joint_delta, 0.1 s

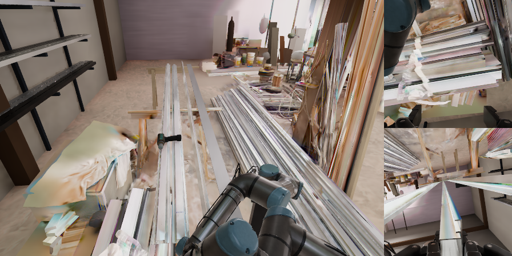R joints 150 -31 47 -8 -135 197, 318 63 962, 28 -96 10, 94 29 19, 28. L joints 73 -127 112 -104 -82 -15, 372 442 1188, 51 -1 -86, 0 100 -2, 88. Camera 255 727 1855, 19 -85 -49, -98 -21 0

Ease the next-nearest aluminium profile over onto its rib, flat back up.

R500499509483516658472 L500500500500500500501
